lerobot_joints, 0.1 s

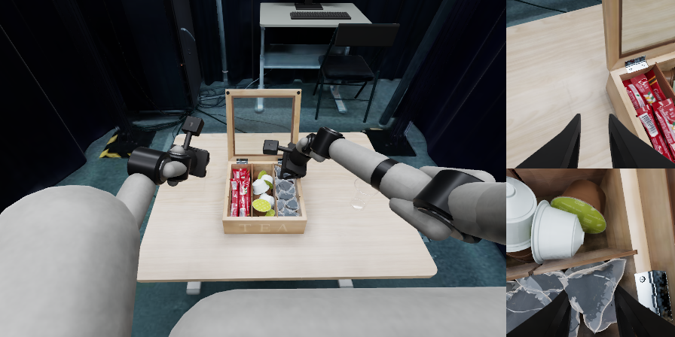R joints -33 10 -38 -63 -22 26 -54, 616 -39 62, 19 36 -91, 97 -19 13, 35. L joints 4 32 -2 -123 25 56 -8, 577 201 164, 72 -26 -64, -33 -94 0, 23. Torso joints 584. Base. Camera 64 62 653, 70 0 -72, -1 -100 0
{"right_j1.pos": -33.4, "right_j2.pos": 10.1, "right_j3.pos": -38.3, "right_j4.pos": -62.8, "right_j5.pos": -22.4, "right_j6.pos": 26.3, "right_j7.pos": -53.7, "right_grip.pos": 39, "left_j1.pos": 3.5, "left_j2.pos": 31.7, "left_j3.pos": -1.5, "left_j4.pos": -123.5, "left_j5.pos": 24.7, "left_j6.pos": 55.8, "left_j7.pos": -7.8, "left_grip.pos": 26, "t1.pos": 583.6, "forward.pos": 0.0, "left.pos": 0.0, "turn_left.pos": 0.0}

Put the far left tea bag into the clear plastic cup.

{"right_j1.pos": -33.4, "right_j2.pos": 10.1, "right_j3.pos": -38.3, "right_j4.pos": -62.8, "right_j5.pos": -22.4, "right_j6.pos": 26.3, "right_j7.pos": -53.7, "right_grip.pos": 34, "left_j1.pos": 3.5, "left_j2.pos": 31.7, "left_j3.pos": -1.5, "left_j4.pos": -123.5, "left_j5.pos": 24.7, "left_j6.pos": 55.8, "left_j7.pos": -7.8, "left_grip.pos": 25, "t1.pos": 583.6, "forward.pos": -0.1, "left.pos": 0.0, "turn_left.pos": 0.0}
